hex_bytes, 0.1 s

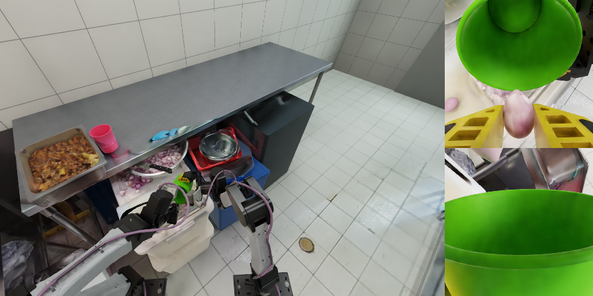R -174 736 468, -100 7 1, -6 -90 43, 90. L -194 714 375, 11 70 71, 99 2 -17, 21. Camera 877, 1 71 70, 100 -1 0

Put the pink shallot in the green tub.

8008008008008008007B880C8228627F37FF80DD2A
